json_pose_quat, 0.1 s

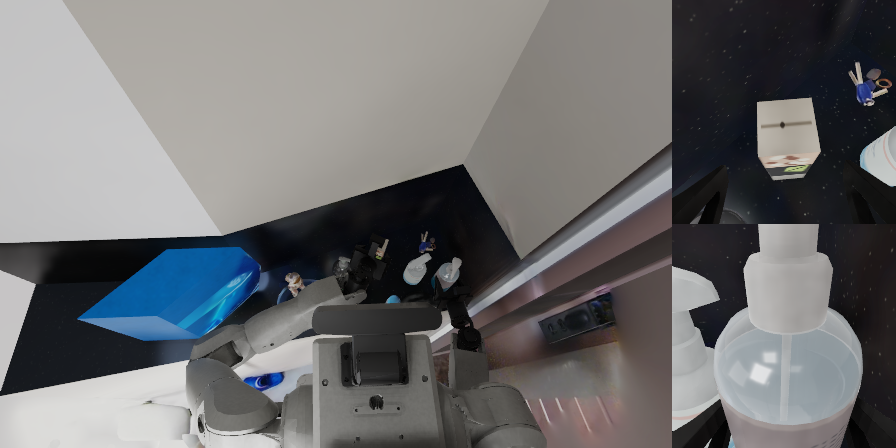R 408 -320 123, 98 9 -17, 9 -100 -1, 64. L 482 -81 185, 70 -36 -62, -46 -89 0, 72. Camera 46 57 1301, 44 -1 -90, -3 -100 0
{"right": {"position": [0.408, -0.320, 0.123], "rotation": [0.032, -0.764, -0.033, -0.644], "gripper": 0.064}, "left": {"position": [0.482, -0.081, 0.185], "rotation": [0.104, 0.874, -0.210, 0.426], "gripper": 0.072}}

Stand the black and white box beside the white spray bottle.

{"right": {"position": [0.428, -0.326, 0.105], "rotation": [0.003, -0.761, 0.000, -0.648], "gripper": 0.024}, "left": {"position": [0.480, -0.082, 0.184], "rotation": [0.108, 0.873, -0.209, 0.427]}}
